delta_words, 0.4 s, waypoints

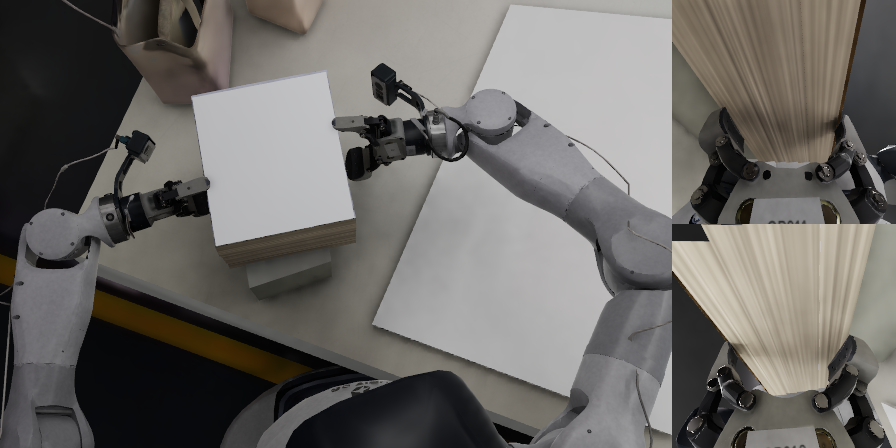R -2 1028 386, -99 11 -9, 13 97 -18, 126. L -189 1025 320, 94 5 34, 11 -98 -15, 126. Camera 1247, 0 97 25, 100 0 0

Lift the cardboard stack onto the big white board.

R left 6 up 1 near 5 ccw 1 L right 5 up 1 near 1 tipaway 0
